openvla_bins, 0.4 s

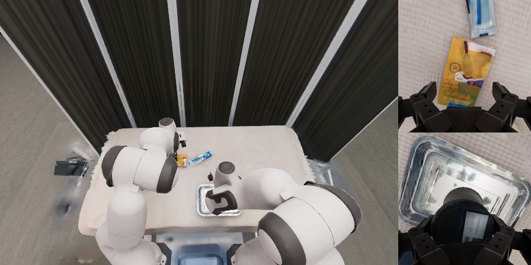R 118 356 1016, 1 64 77, 91 -32 26, 79. L -158 145 1184, 3 61 79, 25 76 -60, 85. Camera 1099, 0 -63 -78

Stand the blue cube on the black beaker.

128 128 128 128 128 128 117 128 128 128 128 127 128 254
